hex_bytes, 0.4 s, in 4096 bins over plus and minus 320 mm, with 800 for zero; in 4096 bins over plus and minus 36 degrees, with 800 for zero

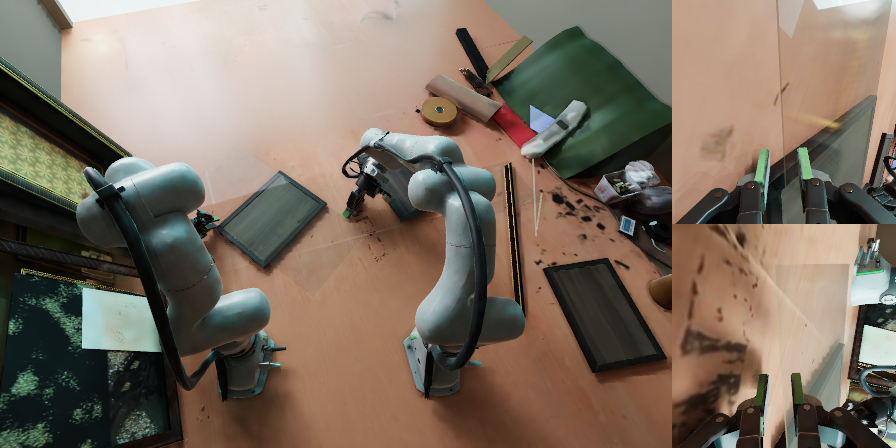R 69 1143 666, -51 50 -70, -31 -87 -39, 25. L -438 1141 623, 45 66 60, 40 -75 52, 28. Camera 1168, 2 88 48, 100 -2 0

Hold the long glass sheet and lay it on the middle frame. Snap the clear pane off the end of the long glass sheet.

80082C84A8067EC809B9E801830837800800800B04
